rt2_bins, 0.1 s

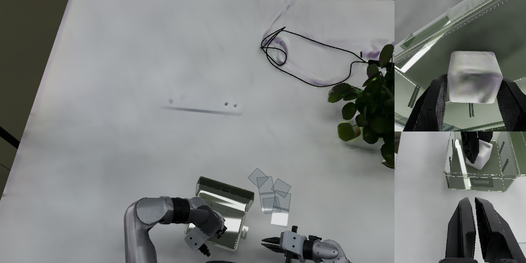R 185 -139 87, 13 86 -50, 99 -15 -1, 5. L 233 4 29, 15 -14 -98, 67 74 0, 43. Camera 60 55 1057, 42 3 -91, 9 -100 2

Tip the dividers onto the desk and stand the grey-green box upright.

0 128 128 128 128 128 128 242 128 128 128 128 128 128 80
